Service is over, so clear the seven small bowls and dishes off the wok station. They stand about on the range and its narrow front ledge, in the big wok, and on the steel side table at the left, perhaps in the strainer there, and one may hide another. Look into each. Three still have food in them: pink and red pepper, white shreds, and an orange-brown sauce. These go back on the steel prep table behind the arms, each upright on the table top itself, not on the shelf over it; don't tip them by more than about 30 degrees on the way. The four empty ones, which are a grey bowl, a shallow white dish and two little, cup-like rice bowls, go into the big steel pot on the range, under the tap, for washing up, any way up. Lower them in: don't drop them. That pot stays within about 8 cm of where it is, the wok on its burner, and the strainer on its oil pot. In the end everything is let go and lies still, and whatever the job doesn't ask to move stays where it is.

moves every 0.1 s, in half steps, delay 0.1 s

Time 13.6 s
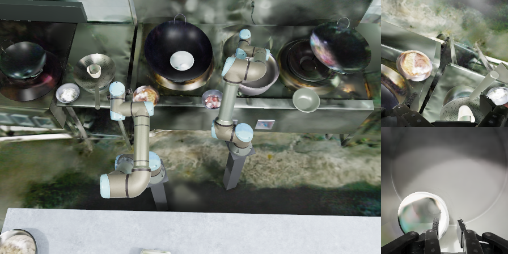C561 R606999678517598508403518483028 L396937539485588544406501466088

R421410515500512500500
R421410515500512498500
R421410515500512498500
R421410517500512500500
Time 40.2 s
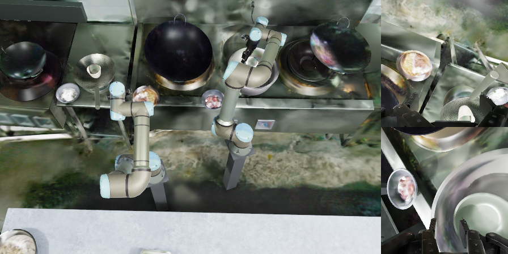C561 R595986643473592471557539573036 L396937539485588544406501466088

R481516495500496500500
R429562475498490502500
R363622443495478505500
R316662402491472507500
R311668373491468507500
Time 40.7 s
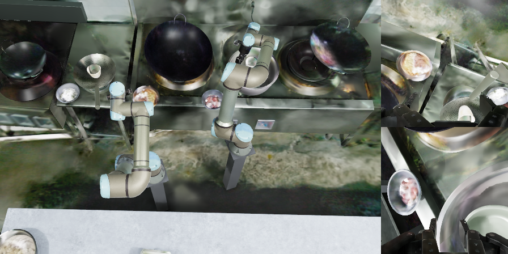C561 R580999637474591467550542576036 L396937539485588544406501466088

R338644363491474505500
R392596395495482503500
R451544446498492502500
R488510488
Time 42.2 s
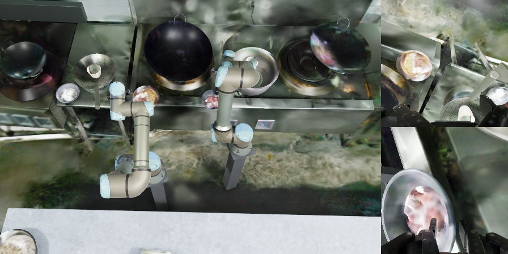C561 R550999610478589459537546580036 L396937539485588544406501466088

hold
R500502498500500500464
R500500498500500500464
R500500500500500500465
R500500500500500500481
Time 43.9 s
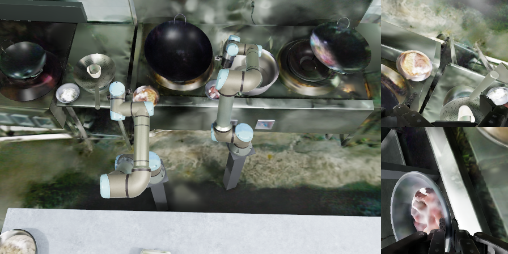C561 R556999612476582448535557574011 L396937539485588544406501466088

R582408522500494500490
R582408520
R580408520500494500490
R582408522
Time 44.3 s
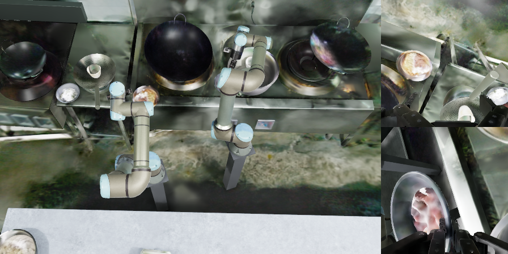C561 R571985615477582447532558575011 L396937539485588544406501466088

R553442514
R523476505
hold
hold
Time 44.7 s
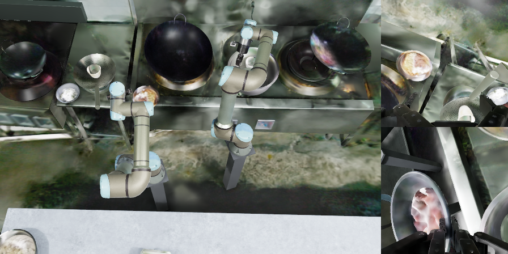C561 R579976618478582447531558576011 L396937539485588544406501466088

hold
R506500501
R525504506
R557512514502502500490
R594520520504504501490
R626526523508508499490
R659530519508508499490
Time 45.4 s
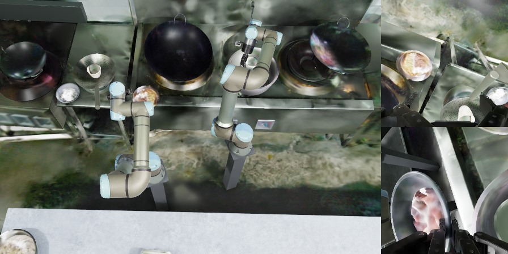C561 R590978620477583448532556576011 L396937539485588544406501466088

R686536511508510499490
R715542497506510499490
R738546477508512497490
R760548451508514497490
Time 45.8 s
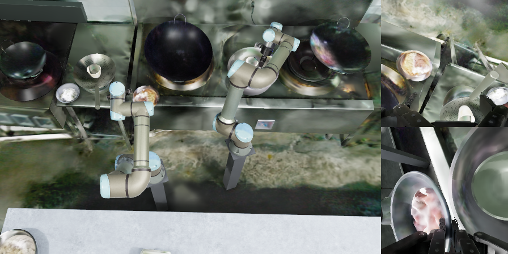C561 R624985621474585454537552577011 L396937539485588544406501466088

R774552421507516497490
R783554388505516497490
R682536416503510496490
R682538391503510496490
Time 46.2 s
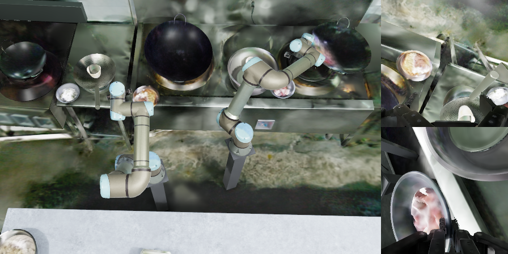C561 R672994607472587460545548575011 L396937539485588544406501466088

R700544354503512496490
R682538363502510498490
R667538339500510498490
R671542299500512498490
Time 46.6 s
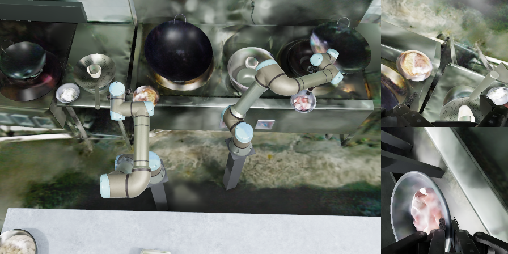C561 R703999585471588463551547573011 L396937539485588544406501466088

R657538315499512496490
R633538297498512498490
R625544256496514497490
R612538274498512500490
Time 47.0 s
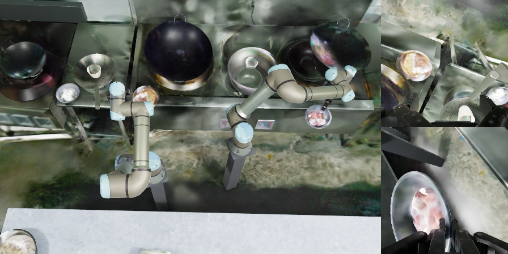C561 R729999550470589465557546568011 L396937539485588544406501466088

R585538268498512500490
R567540235496514501490
R558538256496514501490
R530536256496514501490
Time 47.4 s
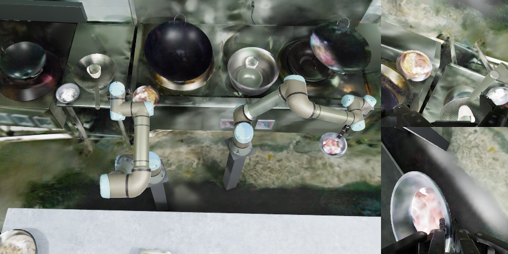C561 R746999503467588466563547562011 L396937539485588544406501466088

R509538232495514503490
R506534254495512503490
R482532269495512503490
R457534255495512503490
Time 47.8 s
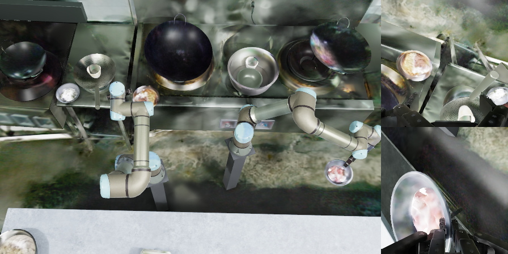C561 R748999461463587467566550556011 L396937539485588544406501466088

R458528276495512503490
R443526296497512506490
R425528293497512506490
R429526312497512506490
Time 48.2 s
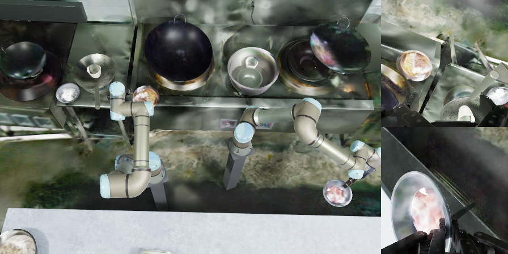C561 R740999422458585468569553550011 L396937539485588544406501466088

R423522335497510506490
R414522340497510506490
R379528294497514508490
R389524334497512508490
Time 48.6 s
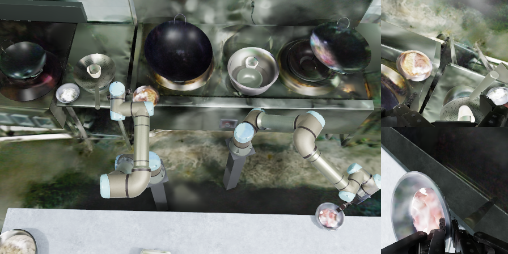C561 R724999389453583470570556544011 L396937539485588544406501466088

R406518371499510506490
R429514409499506506490
R454508443
R479504475
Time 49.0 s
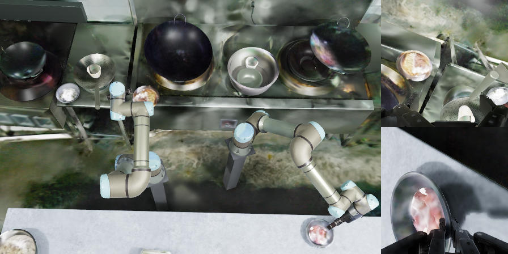C561 R708999367448581472570559539011 L396937539485588544406501466088

R495502491
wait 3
R498504500
R498506500
R500506500
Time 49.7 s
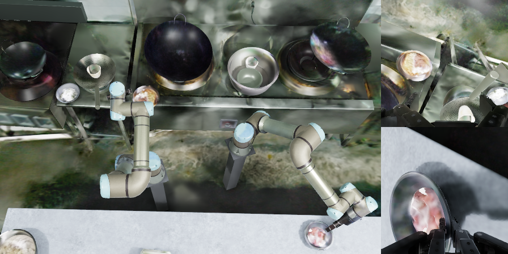C561 R706999365448580472570560539011 L396937539485588544406501466088

R500508500
R500508500
R500508500
R500508502
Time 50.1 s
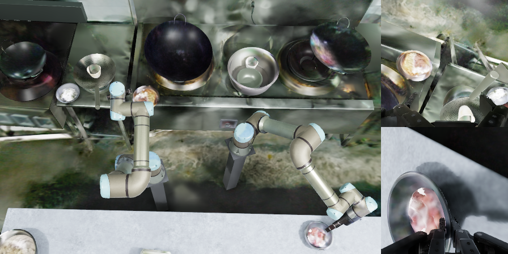C561 R706999364448580472570560539011 L396937539485588544406501466088

R500508502
R498508502
R498508500
R500500500
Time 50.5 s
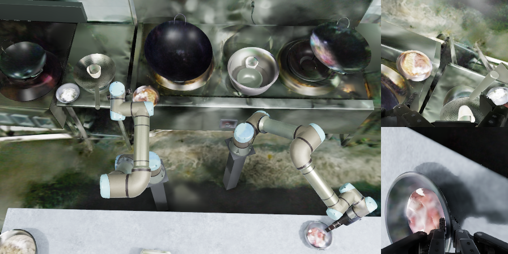C561 R707999365448580472570560539011 L396937539485588544406501466088

R500500500
hold
hold
hold
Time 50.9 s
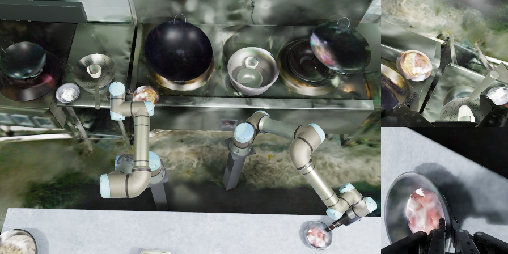C561 R706999365448580472570560539011 L396937539485588544406501466088

R500500500500500500525
R500500500500500500525
R502496500500500500525
R504494503500500500515
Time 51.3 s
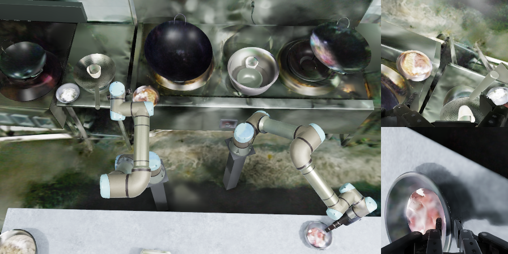C561 R706999365448580472570560539027 L396937539485588544406501466088

R513480508
R523468511
R519432509
R510408503
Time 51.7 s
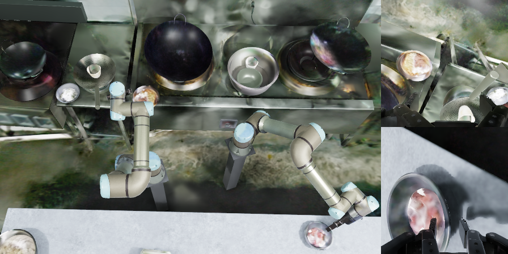C561 R709999366447580472570560539036 L396937539485588544406501466088

R500388500
R500390500
R500428500
R502466500
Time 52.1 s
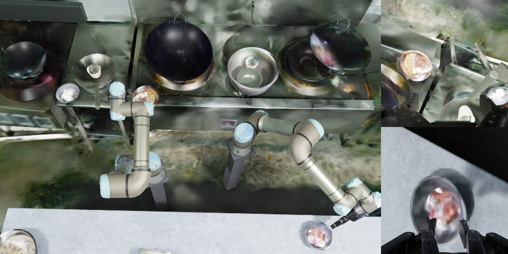C561 R709999366447580472570560539036 L396937539485588544406501466088

R502496500
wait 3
L497498508
L489496533500494498500
L476494569503488496500
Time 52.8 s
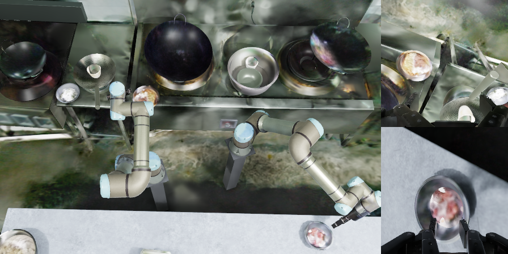C561 R709999366447580472570560539036 L396937540485588544406501466088

L460496607505480495500
L439504637505476493500
L420518660505472491500
L399540675507470491500
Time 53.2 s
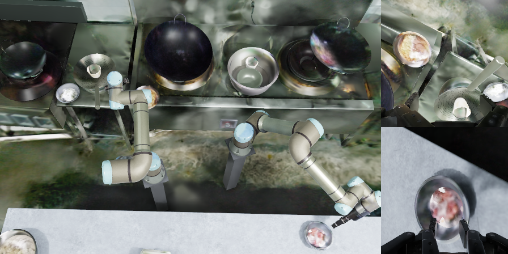C561 R709999366447580472570560539036 L388937559482588545411505455088

L380562680507468491500
L363586676507466491500
L348606666508466489500
L343624647509466491500
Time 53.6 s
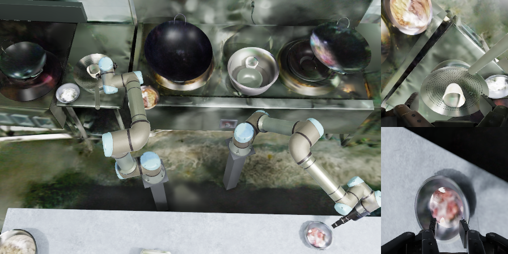C561 R709999366447580472570560539036 L366949591478587545422512439088

L344634623507470491500
L356634596507472493500
L376622571505478493500
L404598548505482495500
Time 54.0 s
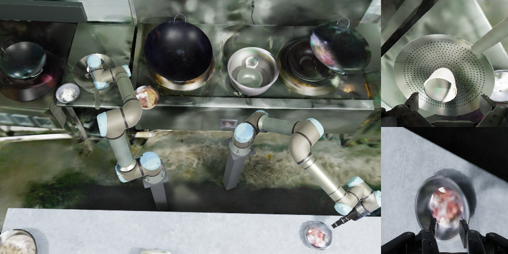C561 R709999366447580472570560539036 L339972612475586545436519426088

L439564527503490496500
L472530510
L493508503
hold
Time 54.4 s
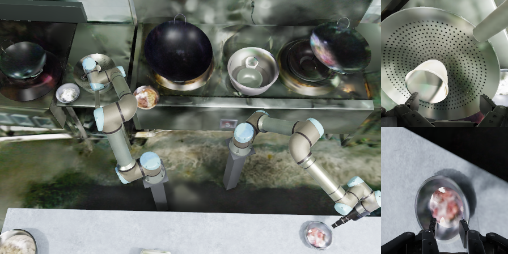C561 R709999366447580472570560539036 L329983617473586544441522423088

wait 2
L489534521502500502500
L472602554505500507500
L466632564507500509500
L480590541505500507500
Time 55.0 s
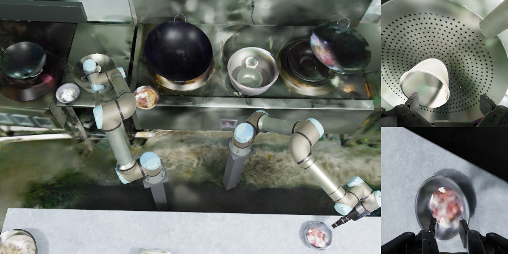C561 R709999366447580472570560539036 L326993622471584546440522423088

L494528511
hold
hold
hold
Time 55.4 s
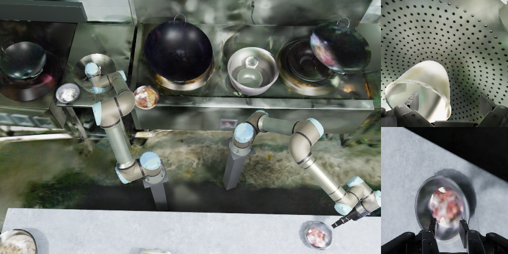C561 R709999366447580472570560539036 L324999626470583547440522423088

L502500500500500500460
L502500500500500500460
L500500500500500500460
L500498500500500500460
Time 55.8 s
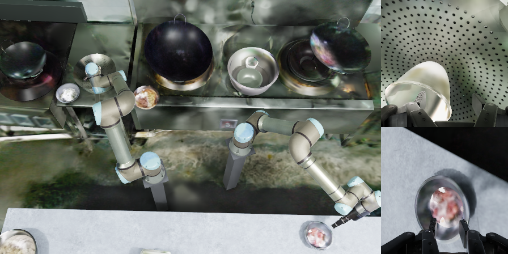C561 R709999366447580472570560539036 L325999626470583547440522423063

L500498500500500500460
L500498500500500500460
L500498500500500500470
L500498500500500500485
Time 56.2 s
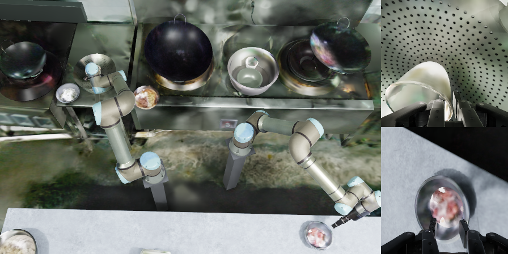C561 R709999366447580472570560539036 L325999626470583547440522423012

L500498500500500500492
L500498500500500500492
L500498500500500500492
hold
L500480500
L500460500
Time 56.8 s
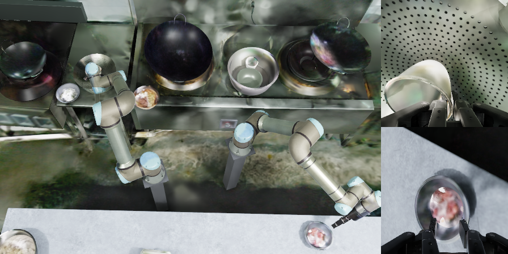C561 R709999366447580472570560539036 L325999626470583547440522423009

L520426515496512499492
L540408530492526499492
L564398548490536499492
L569402551494538499492
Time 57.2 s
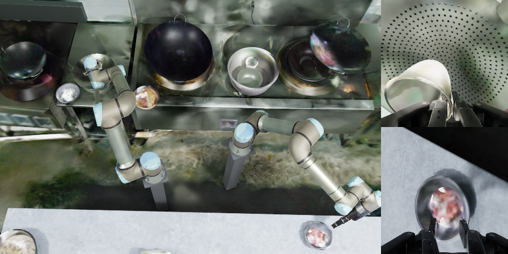C561 R709999366447580472570560539036 L329987629475585547433520428009

L575404554496534499492
L575402552498530500492
L575402552498520500492
L573402551498516500492
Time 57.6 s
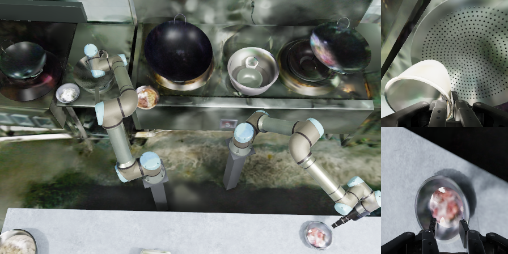C561 R709999366447580472570560539036 L342970638485586548420518443009

L573404553498512500492
L573404553500512500492
L547446535500508500492
L520478515
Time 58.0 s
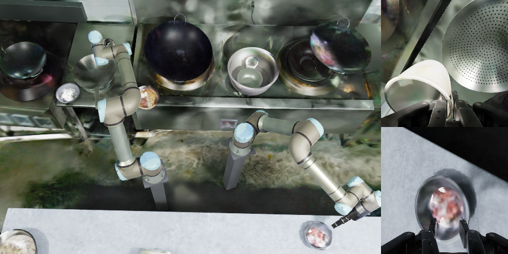C561 R709999366447580472570560539036 L355952647489586549416518449009

L500506500
L500506500
L500506500
L500506500
L500504502
